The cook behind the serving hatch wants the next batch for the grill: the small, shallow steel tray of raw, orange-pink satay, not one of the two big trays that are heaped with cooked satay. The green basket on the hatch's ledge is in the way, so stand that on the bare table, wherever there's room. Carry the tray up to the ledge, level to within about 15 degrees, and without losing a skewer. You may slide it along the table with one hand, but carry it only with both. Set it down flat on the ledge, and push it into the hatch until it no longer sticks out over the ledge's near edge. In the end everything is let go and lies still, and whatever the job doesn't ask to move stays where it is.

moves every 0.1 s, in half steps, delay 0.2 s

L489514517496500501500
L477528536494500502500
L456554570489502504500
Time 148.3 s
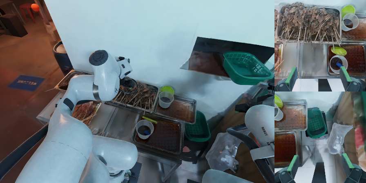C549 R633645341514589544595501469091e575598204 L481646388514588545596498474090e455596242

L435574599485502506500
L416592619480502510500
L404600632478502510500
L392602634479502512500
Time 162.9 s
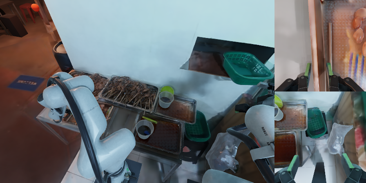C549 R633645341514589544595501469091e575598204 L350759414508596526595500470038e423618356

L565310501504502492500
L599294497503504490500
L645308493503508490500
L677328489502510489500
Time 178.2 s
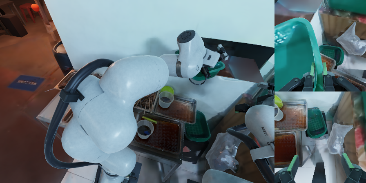C549 R633645341514589544595501469091e575598204 L592630398559576528519521404019e475572295

L291530542502472506490
L298536542500472504490
L302540542500472504490
L307546544499472503490
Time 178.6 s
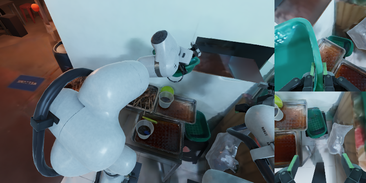C549 R633645341514589544595501469091e575598204 L563632409554576538533522408019e468573286

L312550547499472503490
L318554549501470504490
L322558554501468504490
R485510516 L327562556503466503490
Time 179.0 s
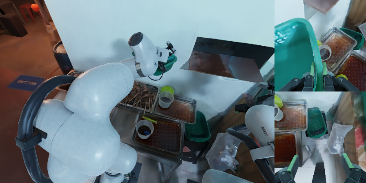C549 R633645341514589544595501469091e575598204 L535637419547576544546521414019e464574283

R470520533 L327564558501466504490
R437538564 L329566562501468504490
R411556593 L331570568501468504490
R389570614501502504500 L332570569501468504490
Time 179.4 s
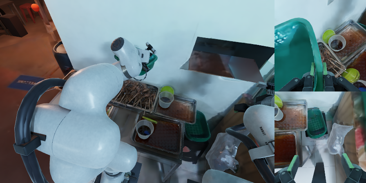C549 R631646343515589544595500469091e576596205 L509645429539576552561521424019e464573285

R378580625500504506500 L334572569500468504490
R372582627500504506500 L332570565500468504490
R370582626498504507500 L331566563500470504490
R365580623499502509500 L329564556501472504490
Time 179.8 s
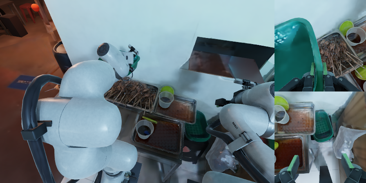C549 R614655359515588545595500468091e579588215 L484655439529576558573521435019e463572292

R360574623497502510500 L327564550501472504490
R353570621498502511500 L323564541501474504490
R346568620499502513500 L325564534500476504490
R341568613499502513500 L326564525500480504490
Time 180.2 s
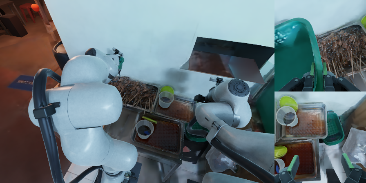C549 R595667374514588545595501468091e580579232 L457664446520576562582521447019e463572303

R344566608499502513500 L325564518500480504490
R343562599499502513500 L326566508499484503490
R340560592497500514500 L326566497498486501490
R331554580497500516500 L326566486498488501490
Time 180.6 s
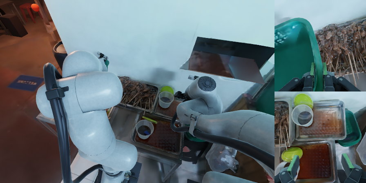C549 R571676387509589545595506469091e580574252 L429673448511576564588523458019e462574314

R326550572498498518500 L325564478500490500490
R319544559498498522500 L328564468500492500490
R315540548498498524500 L330566461
R312540540496498525500 L329566455499496498490
